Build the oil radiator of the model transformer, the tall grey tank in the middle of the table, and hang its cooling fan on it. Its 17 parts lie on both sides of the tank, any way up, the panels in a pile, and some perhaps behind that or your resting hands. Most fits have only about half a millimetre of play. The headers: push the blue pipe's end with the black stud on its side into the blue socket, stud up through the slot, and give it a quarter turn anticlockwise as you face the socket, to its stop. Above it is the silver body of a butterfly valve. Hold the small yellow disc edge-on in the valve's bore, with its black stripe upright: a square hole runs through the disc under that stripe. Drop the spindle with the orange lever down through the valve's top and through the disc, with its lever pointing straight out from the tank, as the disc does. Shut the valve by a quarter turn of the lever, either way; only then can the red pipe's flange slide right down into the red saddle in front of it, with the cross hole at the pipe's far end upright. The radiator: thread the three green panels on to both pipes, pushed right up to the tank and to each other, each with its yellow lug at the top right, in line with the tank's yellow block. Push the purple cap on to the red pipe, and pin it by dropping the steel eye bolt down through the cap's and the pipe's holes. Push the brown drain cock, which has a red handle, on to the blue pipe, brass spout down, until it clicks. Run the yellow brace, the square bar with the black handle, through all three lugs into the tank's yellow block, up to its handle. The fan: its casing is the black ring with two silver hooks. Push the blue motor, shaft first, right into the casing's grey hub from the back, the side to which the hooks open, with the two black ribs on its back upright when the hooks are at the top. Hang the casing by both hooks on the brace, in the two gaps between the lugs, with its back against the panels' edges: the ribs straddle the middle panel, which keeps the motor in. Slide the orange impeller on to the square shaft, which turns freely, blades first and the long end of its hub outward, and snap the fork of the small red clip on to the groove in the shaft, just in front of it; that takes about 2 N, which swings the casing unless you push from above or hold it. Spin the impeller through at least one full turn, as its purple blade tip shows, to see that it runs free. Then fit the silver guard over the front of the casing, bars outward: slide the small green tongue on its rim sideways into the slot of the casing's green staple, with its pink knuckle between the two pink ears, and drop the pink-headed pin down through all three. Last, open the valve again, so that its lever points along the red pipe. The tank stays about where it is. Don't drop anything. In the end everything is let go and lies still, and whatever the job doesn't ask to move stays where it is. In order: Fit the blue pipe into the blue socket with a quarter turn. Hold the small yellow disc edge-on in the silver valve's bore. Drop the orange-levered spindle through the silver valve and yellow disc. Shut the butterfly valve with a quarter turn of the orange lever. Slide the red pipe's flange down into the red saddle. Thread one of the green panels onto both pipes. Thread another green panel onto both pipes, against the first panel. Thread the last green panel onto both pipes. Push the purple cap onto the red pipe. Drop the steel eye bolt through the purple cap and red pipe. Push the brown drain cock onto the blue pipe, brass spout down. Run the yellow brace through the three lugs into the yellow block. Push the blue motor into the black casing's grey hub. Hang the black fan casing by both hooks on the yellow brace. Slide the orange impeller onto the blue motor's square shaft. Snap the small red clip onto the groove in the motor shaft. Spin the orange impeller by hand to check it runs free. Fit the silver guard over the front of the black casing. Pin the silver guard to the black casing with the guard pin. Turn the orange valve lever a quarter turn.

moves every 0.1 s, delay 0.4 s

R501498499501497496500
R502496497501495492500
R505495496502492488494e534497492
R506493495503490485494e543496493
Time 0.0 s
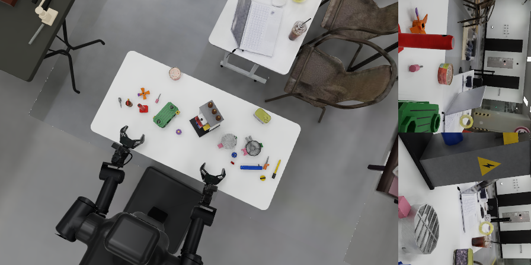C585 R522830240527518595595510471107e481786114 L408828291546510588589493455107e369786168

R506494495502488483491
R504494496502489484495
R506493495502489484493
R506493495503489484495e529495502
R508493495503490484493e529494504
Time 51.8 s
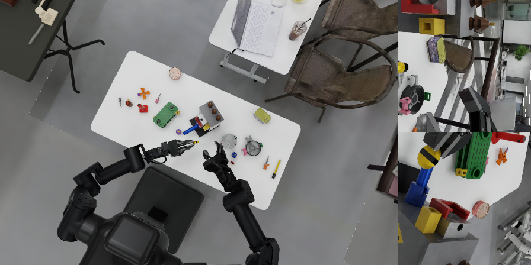C585 R513790264465555576571462559068e557735142 L491799266594518529531490405010e362784211

R502500509499499502500 L499499529506492495491
R500499508500499502500 L499500529505492496491
R500499505 L500499516503496498491
R500499502 L505499512502498499491
L508499512502498499491
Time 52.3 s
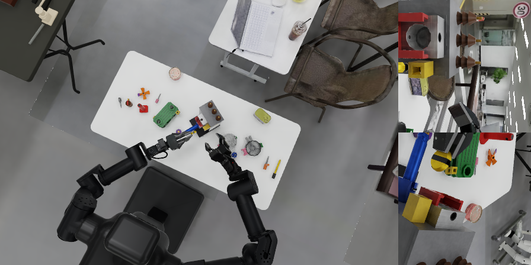C585 R514791272457554573572472564068e555740149 L488799279590506544544497410010e366786209

R499498501 L509498511
R499498501 L508498508501499499491
L506498506
L506499504
L506499503e502497510
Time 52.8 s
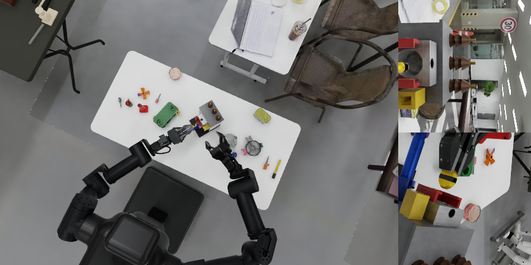C585 R514791274456553572572473564068e555740151 L490799288587501550550500413010e372787211

L507499502e502496511
L506500503
L505500503
L503499501
hold
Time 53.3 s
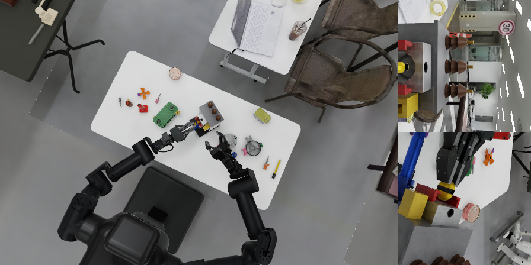C585 R514791274456553572572472564068e555740151 L493799290586500551551499414010e375786213

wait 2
L501501499500499499491
L502501499
L503502500
L503501502
L504500503
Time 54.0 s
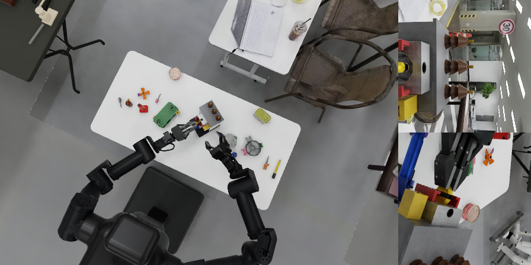C585 R514791274456553572572472564068e555740151 L494799291586499551551500414010e377786215

L505500503e501496510
L505500502e501496511
L504500503
L503500503
L504500503
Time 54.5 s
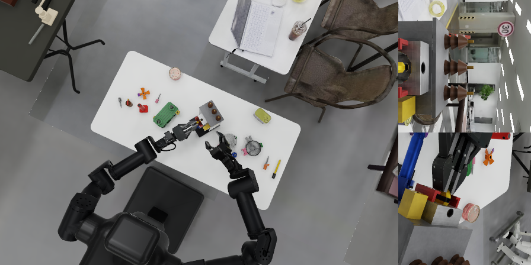C585 R514791274456553572572472564068e555740151 L496799292586499552552499414010e379786215

L505499502
L505499502e502496509
L503500502e500496509
hold
hold
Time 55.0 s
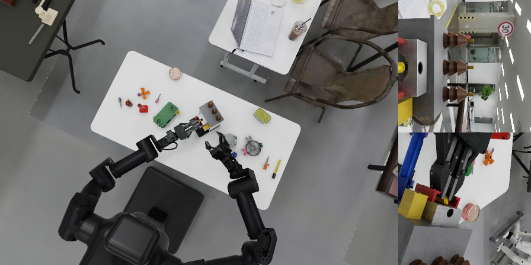C585 R514791274456553572572472564068e555740151 L498799293586499552552500414010e380785219

hold
hold
hold
hold
hold
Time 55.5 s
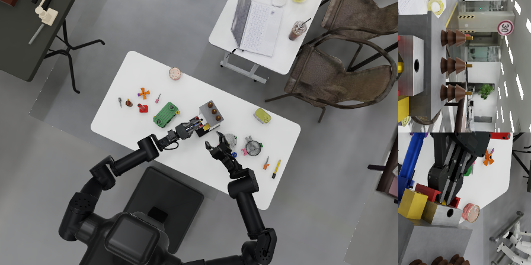C585 R514791274456553572572472564068e555740150 L499799294586499551551500414010e381784221

R511506494501504502500
R521511488502508503500
R529518482501510503489
R529518481501510503489
R529518481501510503493
R529519481501510503490
R530519481501511503491
R529519481501511503494
R529519481502510503490
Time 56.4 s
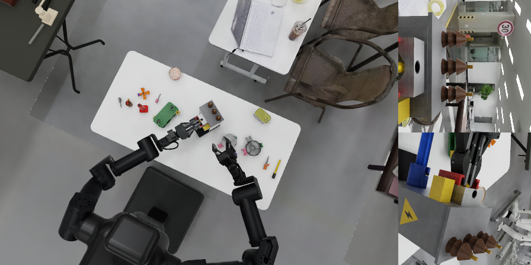C585 R525795268464548580581474552058e556741142 L499799294586499551551500414010e380784221

R530519481502510503492
R530520480501511503495
R529519480501511503492
R529519480501511503493
R529519481501510503495
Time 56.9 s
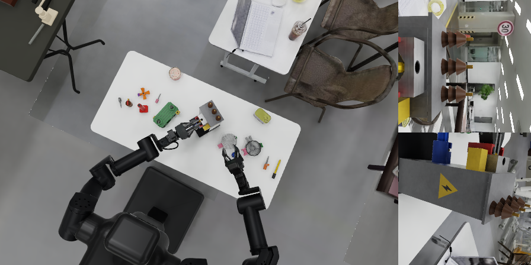C585 R539802260476542588591477535045e555742134 L499799294586499551551500414010e380784221

R529520480501510503500e494510489
R530520480501511503500e494511489
R528519480501511504500
R528519481501510504500
R529519481502510503500
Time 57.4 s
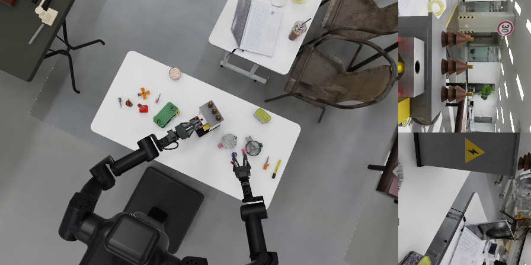C585 R554810251491537592597482517035e554743129 L499799294586499551551500414010e380784221

R528518481501510503500
R528519480501511503500
R529517481502511503500
R527519481501510503500
R527518481501510503500
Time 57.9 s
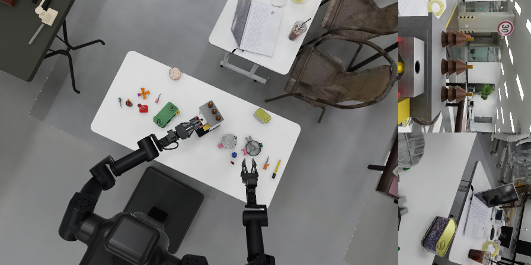C585 R569818242506533594599488498035e551748126 L499799294586499551551500414010e380784221

R526517482502510503500
R523516484501508502500
R516512488500506502500
R514508490501505501500
R512507492501504501500
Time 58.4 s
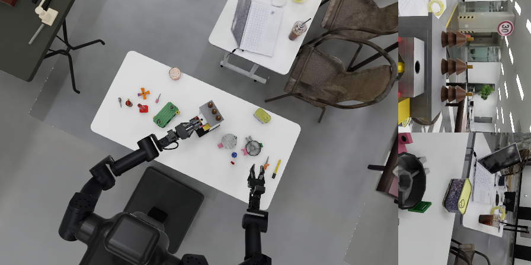C585 R584825234522530593598494479035e548753125 L499799294586499551551500414010e380784221

R511509492500504501500
R509506493500504501500
R507505494500503501500
R505504496
R504504496500501501500
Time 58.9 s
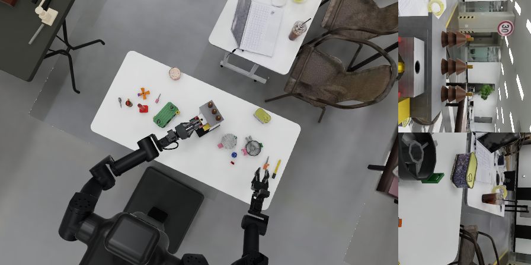C585 R592830229530529591595498469035e545758126 L499799294586499551551500414010e380784221

R505504496501502501500
R506504495501503500500
R505504496
R503503497
R501501498
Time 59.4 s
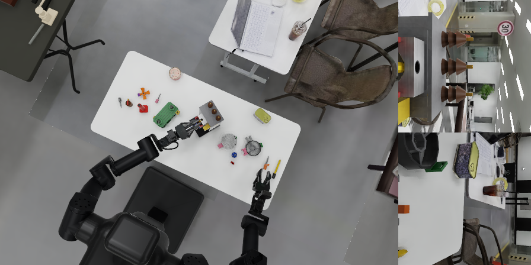C585 R595831227533529590594500466035e544759127 L499799294586499551551500414010e380784221

hold
hold
hold
hold
hold
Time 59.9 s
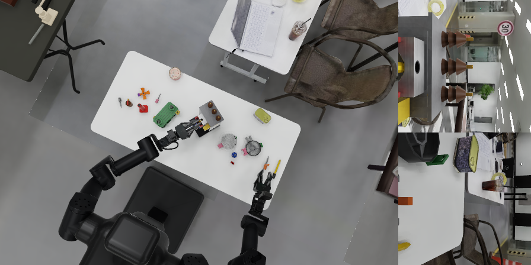C585 R596832226535528589593500464035e543761128 L499799294586499551551500414010e380784221

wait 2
R502502504
R504504508499500501500
R505505513
R507503513
R504502510
R504502508
R503502508
R503502508
R502501507
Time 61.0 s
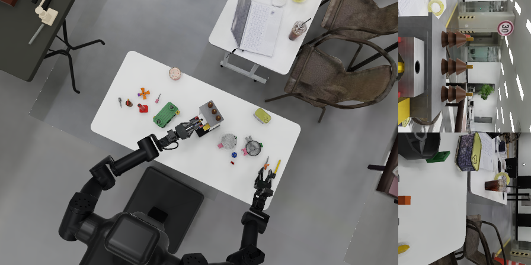C585 R598835229535529589593500464035e542763132 L499799294586499551551500414010e380784221

R502501507
R502502508
R502501506
R501500504500499500465
R501500502500499500465
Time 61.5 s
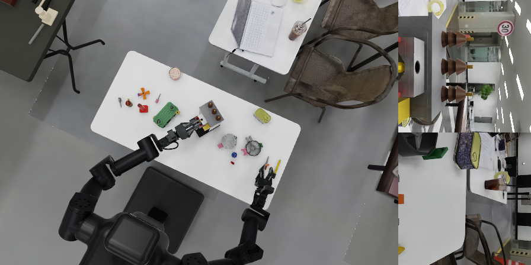C585 R600836233535529589593500463035e541765136 L499799294586499551551500414010e380784221

R500500501500500500478
R499500501500500500491
R499500501500500500491
R500501500500500500491
hold
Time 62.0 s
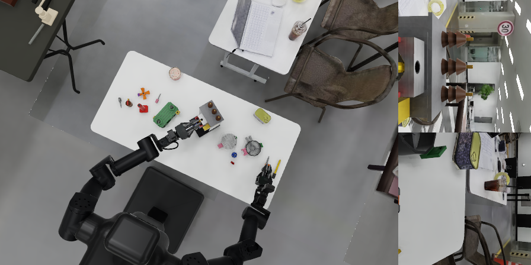C585 R600836234534529589593500464010e540766138 L499799294586499551551500414010e380784221

hold
hold
hold
R500491500
R500483500
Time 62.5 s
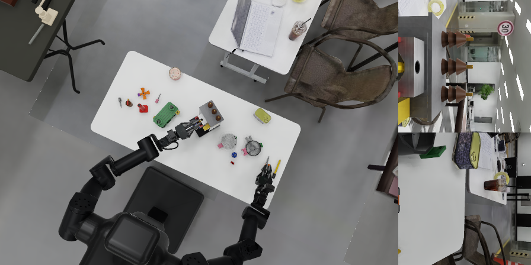C585 R600836234535529589593500464010e541765137 L499799294586499551551500414010e380784221

R491472502498495497491
R481467504495491494491
R474469507493488492491
R470474509492486490491
R468477510492486490491
R470477509493486490491
R470476510493486490491
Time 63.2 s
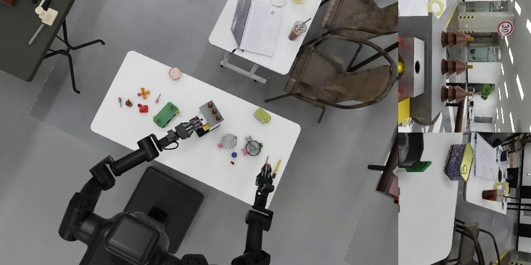C585 R595825236529532590596493472010e548755130 L499799294586499551551500414010e380784221

R470476509492486490491
R469475510493486490491
R469475510493486490491
R469476510492486491491
R469475511493486491491
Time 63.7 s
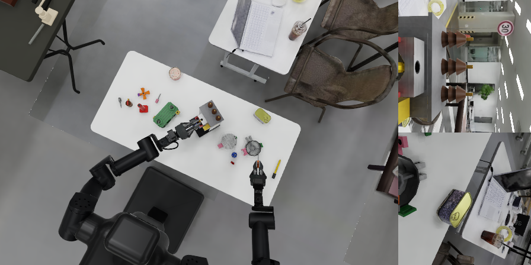C585 R581816240514542590597475497010e554742124 L499799294586499551551500414010e380784221

R470474512493486490491
R469474511493486490491
R469473512494486490491
R469474512493485490491
R469474512493485490491
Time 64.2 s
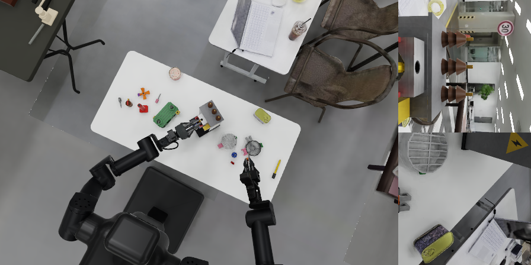C585 R563806244498556583587459529010e557732123 L499799294586499551551500414010e380784221

R469473513494486490491
R468475513494486490491e501506518
R467476514493486490491e501508522
R467477513493486491491
R468477514494485491491
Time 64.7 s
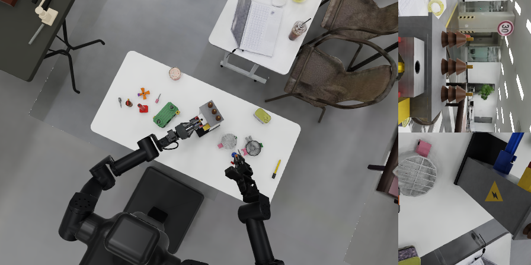C585 R547795248490569571567452557010e558730127 L499799294586499551551500414010e380784221

R469478514493485490491
R469479513493486490491
R481485510497492495491
R482487510496492494491
R478487511493488491491
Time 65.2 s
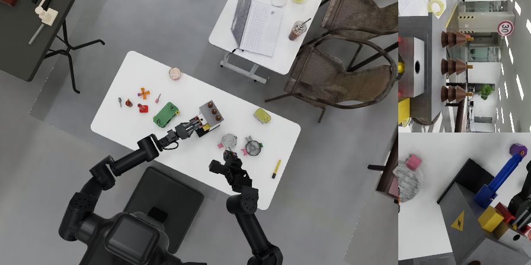C585 R532785254487581557540452578010e558731140 L499799294586499551551500414010e380784221

R471483518493485490491
R474484520493486490491
R475486522493486490491
R477487523492485490491
R478490526492486490491
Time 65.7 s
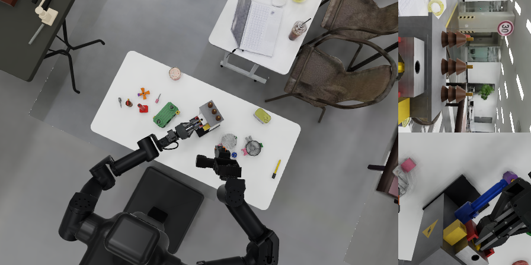C585 R521779258488588545519457588010e557730154 L499799294586499551551500414010e380784221

R480491528493486489491e475490544
R481494529492486489491e471490543
R481496531492487490491
R482496532493487490491
R485496529493488491491
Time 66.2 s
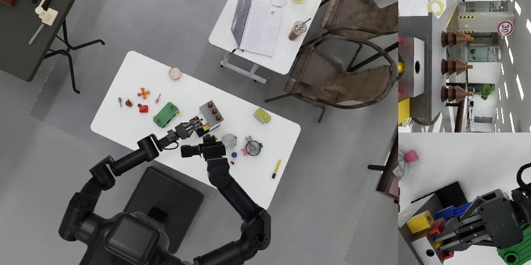C585 R507773269496596527485473595010e548722178 L499799294586499551551500414010e380784221

R490497520495492494491
R492499516496494495491
R493501514496494495491
R493501513497495496491e476489515
R495501511498496496491e479490512
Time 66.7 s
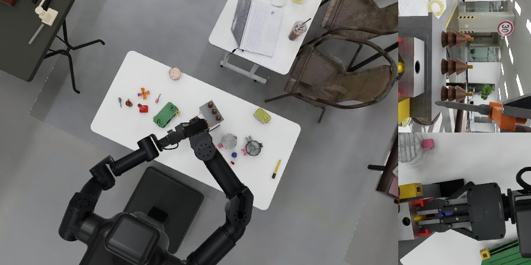C585 R498771283508599514460490591010e532717198 L499799294586499551551500414010e380784221

R498500510498497496491
R498503505
R500506502
R501508501500499500491
R500509501
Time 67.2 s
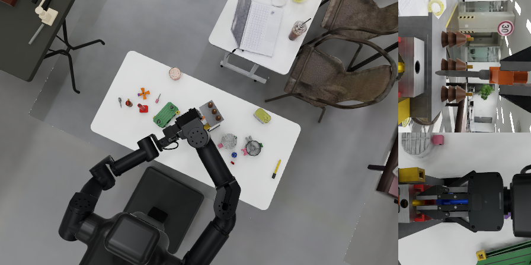C585 R494772290514599509451499587010e521713205 L499799294586499551551500414010e380784221

R500507500
R499504500
Re499496501
Re499495501
R502499500
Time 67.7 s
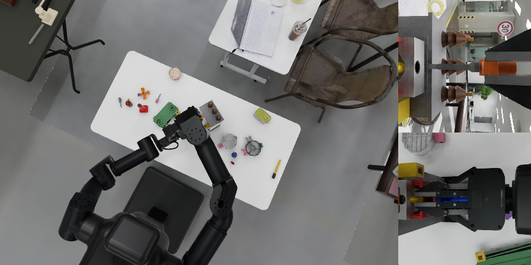C585 R494775291514599509450500586010e518714207 L499799294586499551551500414010e380784221

hold
hold
hold
hold
R500501500500500499491
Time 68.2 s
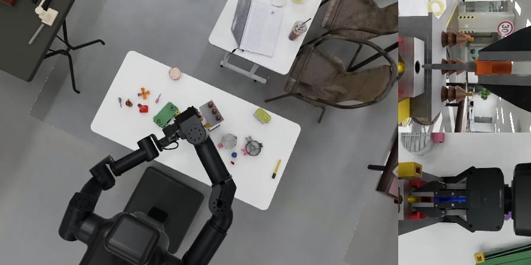C585 R494775291514599509449500586010e518713207 L499799294586499551551500414010e380784221

R501502500501500498491
R500503500
R500504499
R501504500
R501504500
R500504500
R499504499
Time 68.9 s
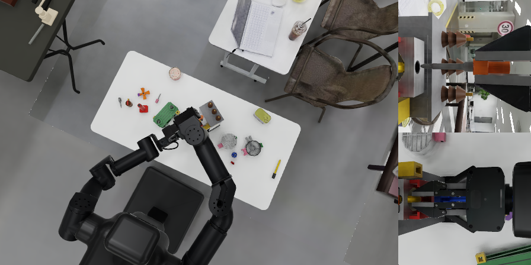C585 R494776291516598510449500586010e518714207 L499799294586499551551500414010e380784221

R500504499
R500504500
R501505500
R500506500
R499507500
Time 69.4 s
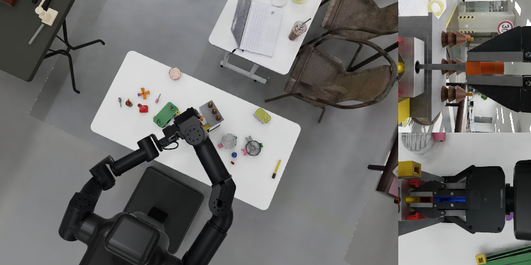C585 R494777291516598510449500586010e518714207 L499799294586499551551500414010e380784221

R500508500
R500507499
R500508499
R500509500
R500508499
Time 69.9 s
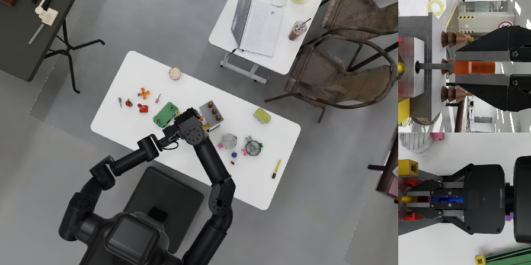C585 R494779291516598510449500586010e518715207 L499799294586499551551500414010e380784221

R500507499
R500508500
R500508500
R500508499
R500508498
